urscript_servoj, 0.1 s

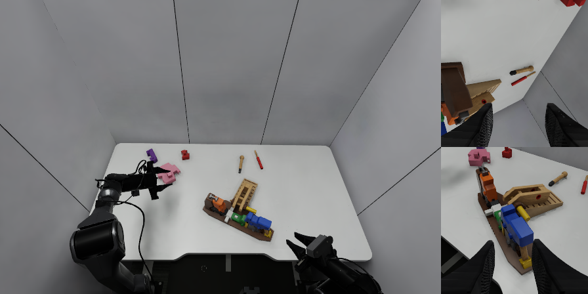R joints 30 14 -16 13 35 -15, 134 -197 217, 71 55 -45, 62 -79 0, 29. L joints 20 93 -56 -67 57 -31, 381 254 181, 49 -64 -58, 84 19 50, 43. Camera -101 59 970, 63 -2 -77, 0 -100 2
servoj([0.5245, 0.2418, -0.2835, 0.2252, 0.6192, -0.2701]) # right
rq_move(181) # right
servoj([0.3528, 1.6291, -0.9857, -1.1613, 0.9996, -0.5382]) # left
rq_move(146) # left

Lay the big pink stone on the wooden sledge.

rq_move(179) # right
servoj([0.3923, 1.7594, -1.0670, -1.2005, 1.0537, -0.5952]) # left
